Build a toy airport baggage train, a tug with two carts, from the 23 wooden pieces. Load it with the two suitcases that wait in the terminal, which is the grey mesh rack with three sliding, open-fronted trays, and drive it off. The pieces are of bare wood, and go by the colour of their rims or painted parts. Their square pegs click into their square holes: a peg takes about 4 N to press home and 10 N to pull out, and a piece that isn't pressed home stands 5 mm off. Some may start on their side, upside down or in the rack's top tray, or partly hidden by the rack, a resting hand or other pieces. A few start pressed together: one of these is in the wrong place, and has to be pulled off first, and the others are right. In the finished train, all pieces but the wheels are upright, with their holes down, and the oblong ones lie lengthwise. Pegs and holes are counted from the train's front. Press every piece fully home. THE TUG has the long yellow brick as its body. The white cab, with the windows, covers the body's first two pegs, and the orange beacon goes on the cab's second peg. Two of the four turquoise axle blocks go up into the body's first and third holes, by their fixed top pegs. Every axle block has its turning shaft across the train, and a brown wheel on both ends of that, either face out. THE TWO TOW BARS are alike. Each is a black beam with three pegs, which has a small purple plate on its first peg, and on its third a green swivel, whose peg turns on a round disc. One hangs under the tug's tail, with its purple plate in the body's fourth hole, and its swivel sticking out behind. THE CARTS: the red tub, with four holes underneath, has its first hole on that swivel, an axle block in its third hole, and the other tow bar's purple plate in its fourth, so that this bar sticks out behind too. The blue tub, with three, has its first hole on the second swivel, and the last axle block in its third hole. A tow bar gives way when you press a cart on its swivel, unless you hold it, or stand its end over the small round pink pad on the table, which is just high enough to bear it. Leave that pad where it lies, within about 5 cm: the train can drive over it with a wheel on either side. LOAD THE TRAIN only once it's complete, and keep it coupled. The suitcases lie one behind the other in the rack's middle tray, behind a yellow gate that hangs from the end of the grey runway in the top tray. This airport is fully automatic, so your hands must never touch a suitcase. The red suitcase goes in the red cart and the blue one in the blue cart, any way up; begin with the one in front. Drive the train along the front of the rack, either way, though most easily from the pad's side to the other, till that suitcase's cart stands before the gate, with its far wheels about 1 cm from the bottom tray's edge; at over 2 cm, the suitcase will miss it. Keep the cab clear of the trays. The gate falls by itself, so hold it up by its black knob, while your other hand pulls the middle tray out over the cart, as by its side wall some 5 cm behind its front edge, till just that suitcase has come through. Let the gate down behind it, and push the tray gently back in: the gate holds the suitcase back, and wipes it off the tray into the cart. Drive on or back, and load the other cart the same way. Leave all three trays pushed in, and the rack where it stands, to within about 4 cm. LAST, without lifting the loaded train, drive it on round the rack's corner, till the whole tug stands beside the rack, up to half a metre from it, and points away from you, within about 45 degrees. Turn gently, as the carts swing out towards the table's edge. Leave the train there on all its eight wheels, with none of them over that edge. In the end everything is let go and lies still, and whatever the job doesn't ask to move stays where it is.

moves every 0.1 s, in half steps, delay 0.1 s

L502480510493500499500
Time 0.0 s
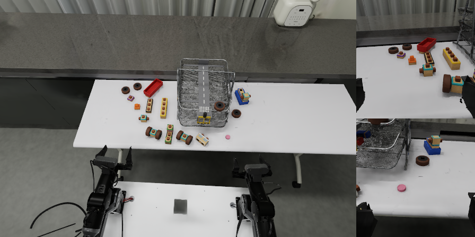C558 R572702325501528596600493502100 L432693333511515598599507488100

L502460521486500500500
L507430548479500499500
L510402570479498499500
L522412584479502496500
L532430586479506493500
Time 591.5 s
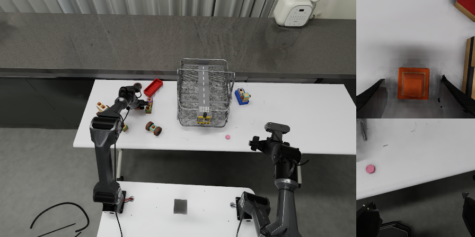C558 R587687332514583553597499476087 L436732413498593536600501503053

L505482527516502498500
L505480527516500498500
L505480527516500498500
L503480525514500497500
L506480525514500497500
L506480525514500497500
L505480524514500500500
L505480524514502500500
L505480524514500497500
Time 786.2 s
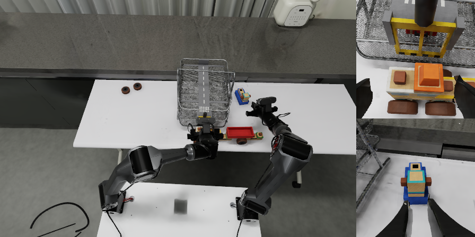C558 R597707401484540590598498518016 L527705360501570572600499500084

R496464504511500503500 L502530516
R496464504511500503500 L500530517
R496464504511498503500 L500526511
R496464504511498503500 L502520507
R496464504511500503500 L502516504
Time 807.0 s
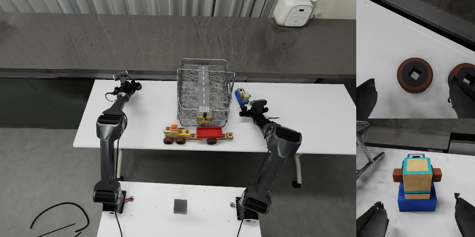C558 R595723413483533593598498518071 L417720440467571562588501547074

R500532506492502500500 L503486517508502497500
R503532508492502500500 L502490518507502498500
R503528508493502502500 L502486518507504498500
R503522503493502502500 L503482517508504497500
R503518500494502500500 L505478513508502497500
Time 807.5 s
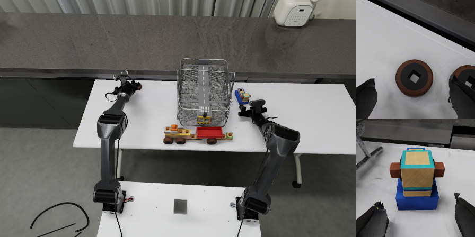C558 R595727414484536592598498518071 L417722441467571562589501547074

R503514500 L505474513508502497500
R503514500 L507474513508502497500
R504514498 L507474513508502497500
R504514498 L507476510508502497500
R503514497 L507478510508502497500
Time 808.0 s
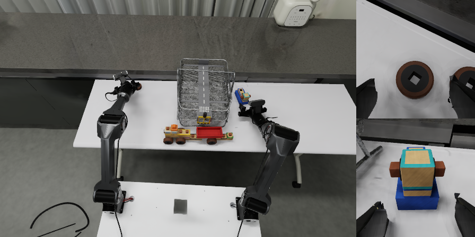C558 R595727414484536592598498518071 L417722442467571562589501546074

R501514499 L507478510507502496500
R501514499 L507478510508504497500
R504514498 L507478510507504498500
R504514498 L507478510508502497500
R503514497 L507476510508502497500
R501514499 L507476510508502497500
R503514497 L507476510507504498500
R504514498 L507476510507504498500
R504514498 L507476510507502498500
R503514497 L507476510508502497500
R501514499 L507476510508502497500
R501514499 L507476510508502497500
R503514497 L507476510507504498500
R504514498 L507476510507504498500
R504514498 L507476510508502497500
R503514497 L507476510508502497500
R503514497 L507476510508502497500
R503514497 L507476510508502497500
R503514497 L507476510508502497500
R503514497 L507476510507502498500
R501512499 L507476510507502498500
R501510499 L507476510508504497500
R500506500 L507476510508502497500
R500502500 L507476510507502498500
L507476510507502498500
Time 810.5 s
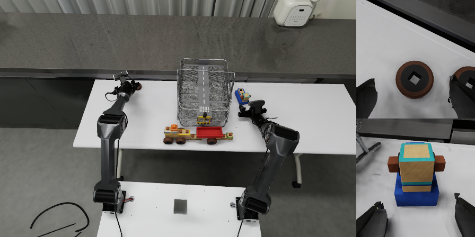C558 R595728414484538591598498518071 L417722442467571562589501546074

L507476510507504498500
L507476510508502497500
L507478510508502497500
L507476510508502497500
L507476510507504498500
L507478510507502498500
L507478510507502498500
L507476510508502497500
L507476510507502498500
L507476510508502497500
L507476510508504497500
L507476510507504498500
L507476510507502498500
L507476510508502497500
L507476510508502497500
L507476510508502497500
L507476510507504498500
L507476510508502497500
L507476510508502497500
L507476510508502497500
L507476510507504498500
L507476510508504497500
L507476510508502497500
R500504508 L506482514508502497500
R498506517 L506488520510504496500
R496508524 L503500523507504496500
R495510526 L499506524506502497500
R496508524 L499506524506502497500
R498506520 L499502521506502497500
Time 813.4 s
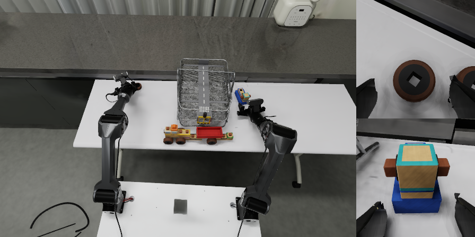C558 R595730418484538591598498518071 L416727444467572561589501546074

R499502513 L502490516506502497500
R499502510 L500484517508502497500
R499500510 L500482520508502497500
R499500510 L501484523508502497500
R500500511 L501486523508502497500
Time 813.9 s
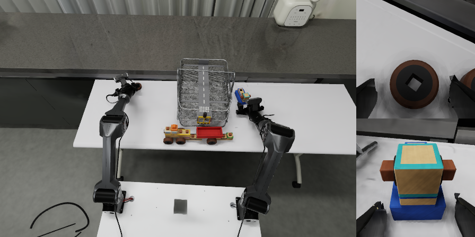C558 R594732420484538591598498518071 L415730445467572561589502546074

R500498511 L499486521508502497500
R500498508 L500480517508502497500
R502496504 L502476516508502497500
R501496501 L503470514508502497500
R501496501 L505468513508502497500
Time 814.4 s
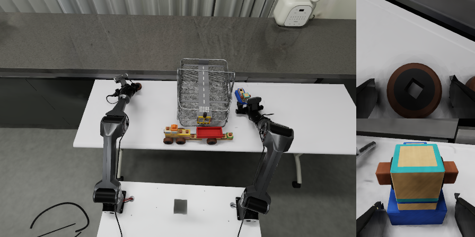C558 R594732422484538591598498518071 L414733446467572561589502546074

R499496501 L506468511508500497500
R499494501 L506470511508500497500
R501494501 L506470511508500497500
R501494501 L506470511508502497500
R501494501 L506470511508502497500
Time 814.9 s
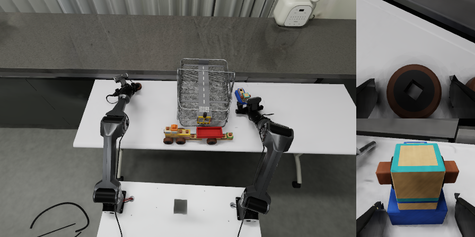C558 R594732422484538591598498518071 L414732447467572561589502546074

R500494500 L506470511508502497500
R500494500 L506470511508502497500
R500494500 L506470511508502497500
R500494500 L506470511508502497500
R501494501 L506470511508502497500
R501496501 L506470511508502497500
R500496500 L506472511508502497500
R499496501 L504472510508502497500
R499496501 L504474510507502498500
R500496500 L504478507506500500500
R501496501 L504480507
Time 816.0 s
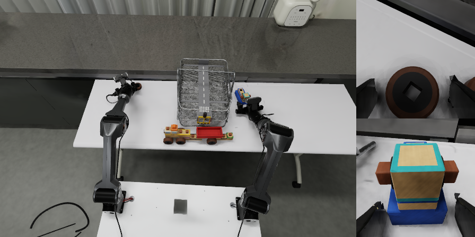C558 R594732422484538591598498518071 L414731447468572562589500546074

R501496501 L503482506
R500496500 L504484504
R500494500 L503488503
R500496500 L503486503
R500496500 L503488503
R500496500 L503488503
R503494500 L504490501
R504492498 L503494500
R504492498 L503494500
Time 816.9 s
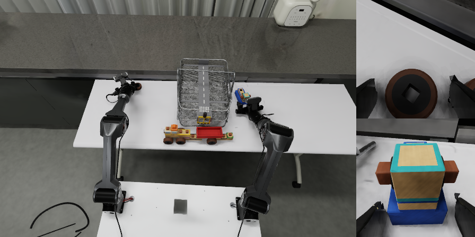C558 R594732422484538591598499518071 L414731447468572562589500546074

R501492499 L504490501
R501492499500500500467 L504486504504502501464
R501494499500500500467 L506486506506502500464
R501496499500500500480 L506486506506502500478
R501496499501500499488 L504486504504502501487
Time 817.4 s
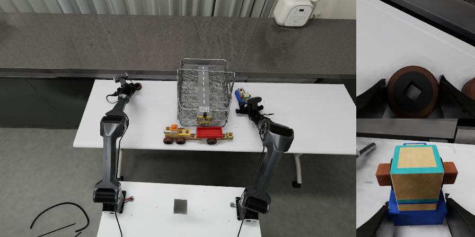C558 R594732422484538591598499517052 L414732447468572562588500547051

R501496499501500499487 L504486504504502501487
R501496499501500499487 L504486504504502501487
R501496499 L504486504
R501496499 L504486504
R501496499 L504486504
R501496499 L504486504
R501496499 L503490503
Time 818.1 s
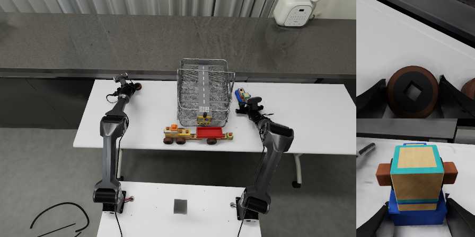C558 R594732422485538591599499517052 L414731447468571562588499547051

R501496499 L501494501
R501496499
hold
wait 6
R500484500 L500488500
R500470500 L500474500
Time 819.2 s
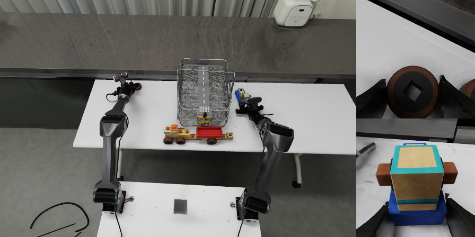C558 R594732422485538591599499517052 L414730447468570563589499546051

R499452499 L500456497
R500442497 L503444494498498496490
R497432492501502499490 L512450484495494487490
R494426486503504497490 L523460475495490479490
R493434485504504496490 L526474472494488478490
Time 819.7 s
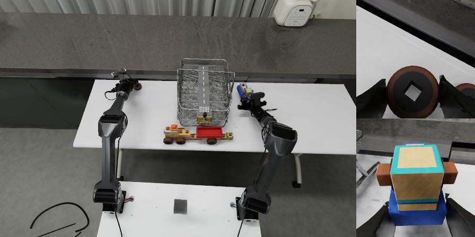C558 R594719421485536592599497517052 L415721447469571563588496547051

R491434480504504496490 L530482468494486475490
R491432478504506496490 L536488462491486472490
R491434478504506496490 L537492461492486470490
R490432476506506494490 L539490459491486469490
R489432471506506494490 L543490458489486468490
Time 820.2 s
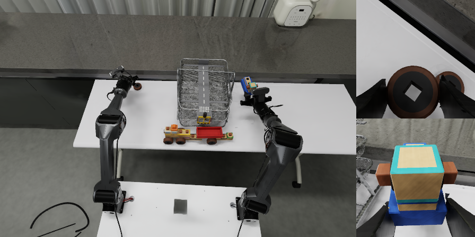C558 R594700416490530595599491513052 L421714440476577559581482556051

R489436471506506494490 L543492458489486468490
R489438468506506497490 L546492458489486468490
R489442465506506497490 L548494455489486468490
R488446464504506496490 L548496455489488468490
R486448462504506496490 L550496454488488466490
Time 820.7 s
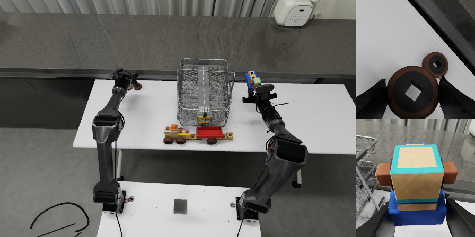C558 R593685410495524597599487509052 L427709433485582555571471564051

R486448459504506496490 L553494453486488465490
R489456459504506498490 L553496453485488466490
R488458455504506498490 L555496451485490466490
R486460454504506498490 L558496448484490465490
R488466455501506499490 L560496449484490465490
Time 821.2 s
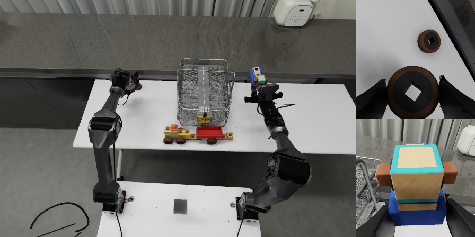C558 R590669399500516599598483503052 L434703425496586550559461571051

R488470452501506499490 L561496448482492466490
R486472448501504499490 L564496445481492465490
R486478451501504499490 L562498446481492465490
R485482449503504500490 L566496442481492462490
R483486448501504499490 L569494439479492461490
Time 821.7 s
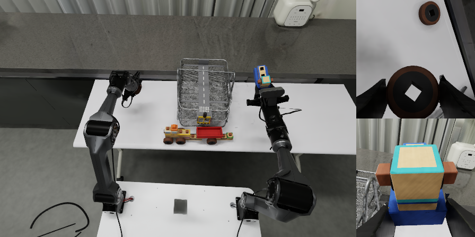C558 R587656386504507600598480498052 L443696416509588546546455577051

R485494455500504500490 L566498442478494462490
R468516475497494497490 L569496439476496464490
R450538494496484493490 L572494436475496462490
R444550507494480492490 L569496439475496462490
R431556512496476490490 L569494439474498461490
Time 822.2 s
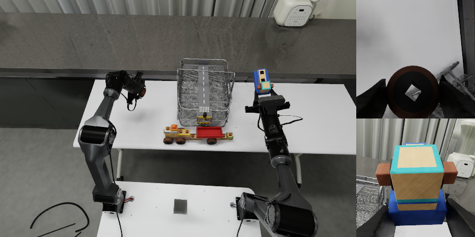C558 R581651375502501600597477499052 L452688405524588541534453582051

R420556515498472487490 L572492436474498461490
R421556516500472489490 L572494436474498461490
R420558512500470489490 L582494440475498460490
R417562509500470489490 L591496448475500457490
R420564506498472490490 L594498454476500458490
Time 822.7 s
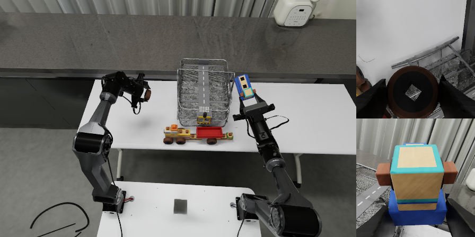C558 R566656373483497599593467515052 L462681394539585536522453586051

R418566499500472489490 L598500458476498458490
R418564494501472490490 L602498462476498455490
R422560492503474491490 L601498469479496455490
R430556489501476493490 L604494469478494454490
R438554490503478494490 L605492468476492452490
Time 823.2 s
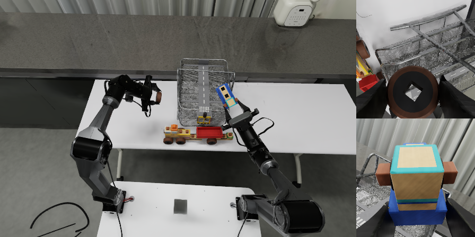C558 R550663368465493593586458529052 L476676386555577533511455589051

R449550493498482496490 L593494472476494455490
R468542502496488499490 L593490469473494455490
R483536512492494500490 L595486467472492454490
R489534517490498502490 L583492471474492458490
R491536519489498500490 L583488468471492455490
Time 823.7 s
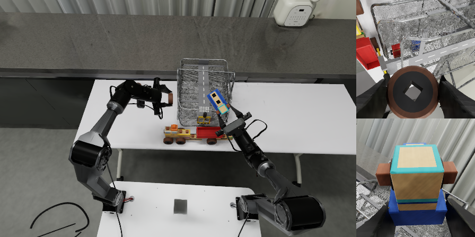C558 R543665364456489589582453534052 L491670379568566532497459591051

R492536520489498500490 L585484465466490451490
R492538520487498502490 L572490474469492460490
R491538519487498502490 L571488471465492458490
R492536517487498502490 L574486466462490456490
R493536519489498500490 L580482460458490452490
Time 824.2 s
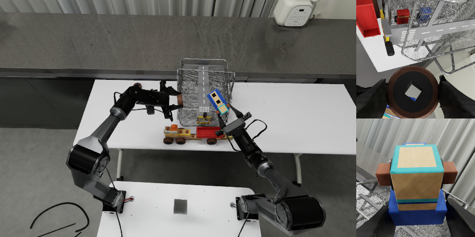C558 R543664365457489589582453533052 L501665373578555531485468594051

R493536519489498500490 L575482461456490453490
R491536519489496500490 L559490473459492461490
R491538519489496500490 L550494479461492466490
R492536517487496502490 L546498480462494467490
R492536517487496502490 L545500482464494468490
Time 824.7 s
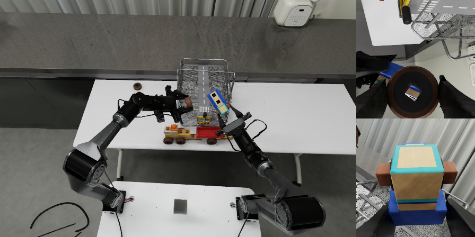C558 R543664365457488589582453534052 L510659365585543530474485595051

R492536517487498502490 L542502485464496471490
R493536519487498502490 L537506491468498475490
R493536519489498500490 L534508491468498478490
R492536517489498500490 L534508491468498478490
R492536517489498500490 L534508491467498477490
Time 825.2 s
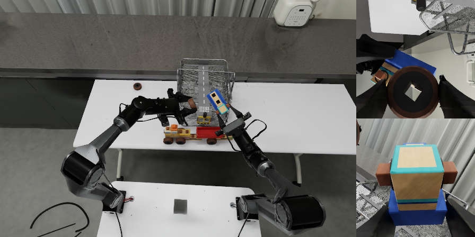C558 R543665365456489589582453534052 L513657362588536531469495595051

R492536517489498500490 L534508491467498477490
R493536519487498502490 L531510494470500480490
R493536519487498502490 L528512496471500484490
R492536517487498502490 L525514499474502486490
R492536517487498502490 L524516501476502488490
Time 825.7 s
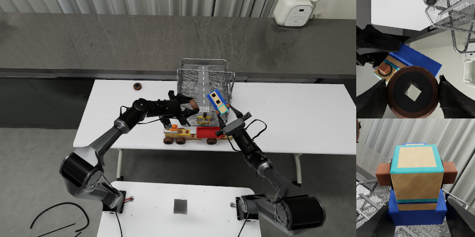C558 R543665365457489589581453534052 L515656360589533531467501594051

R493536519487498502490 L524518501478504488490
R493536519487498502490 L524518501478504488490
R493536519487498502490 L524518501478504488490
R492536517487498502490 L524516501478504488490
R492536517487498502490 L524516501478504488490
R493530516490498502490 L524516501478504488490
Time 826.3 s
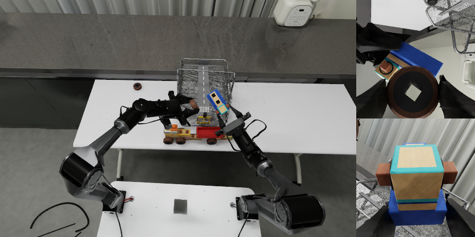C558 R543665365457490589582453534052 L515656360589534531466502594051

R495528514490498502490 L524516501478504488490
R495526514490498502490 L524516501478504488490
R493524513492498500490 L523516502480504489490
R493524513492498500490 L518512501484502490490
R493524513492498500490 L513504498490502493490
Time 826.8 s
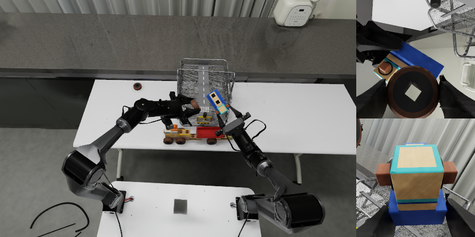C558 R543666365457490590582454534052 L516658361590533530466507594051

R493524513492498500490 L510498496493502493490
R493524513492498500490 L508498497491502495490
R496518510493498502490 L508498497491502495490
R497510506 L508498497491502495490
R497502503 L508498497493502493490
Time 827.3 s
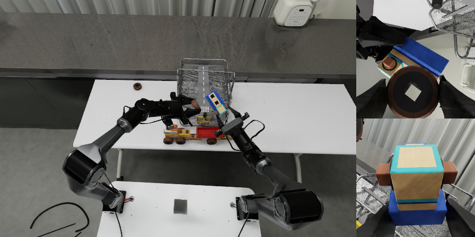C558 R542669366456493590582455536052 L517658361590533529466508594051

L508498497494502494490
L508498497494502494490
L508498497491502495490
L508498497491502495490
L508498497491502495490
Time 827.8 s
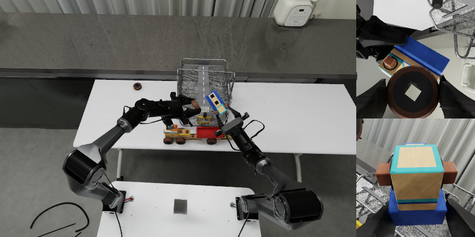C558 R542669367456493590582455537052 L517658361590533529466508594051

L508498497494502494490
L507498496494502494490
L506496497494502494490
L506496497496502496490
L506496497496502496490
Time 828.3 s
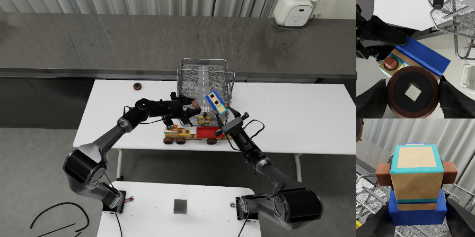C558 R542669367456493590582456537052 L517658361590533529466509594051

L513506493497502497490
L520514488500502500490
L534524482
L543530481
L545532482496498496490
L539528485494498494490
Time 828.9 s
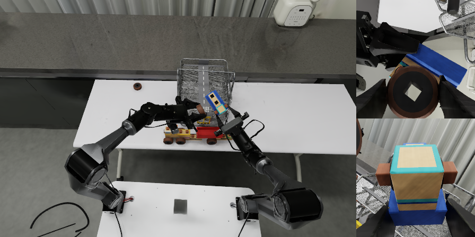C558 R542669367456493590582456537052 L523662357590533527469508595051

L534524488496498496490
L527518489
L522514491496500499490
L518512492
L514508491
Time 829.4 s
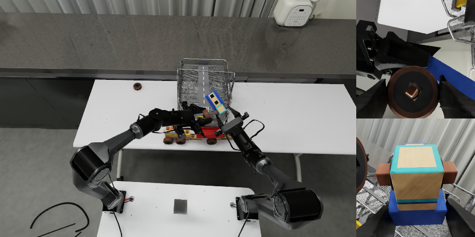C558 R542669367456493590582456537052 L528666355590533528468509594051

L513500495
L514496500
L514492502
L516488504
L510488501
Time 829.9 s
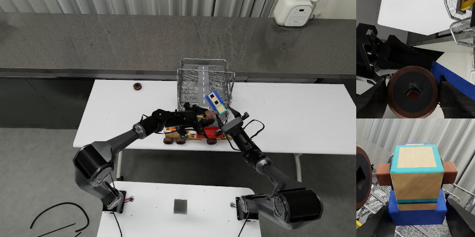C558 R542669367456493590582456537052 L531667355590533528468510594051

L507492498
L504494498
L503492497
L503492497
L503492497
L503492497
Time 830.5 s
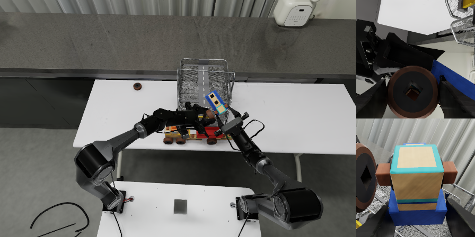C558 R542669367456493590582456537052 L532667355590533527467511594051

L503492497
L503492497
L503492497
L503492497
L501494499
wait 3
L500498500500502497490
L502498504
L506498503
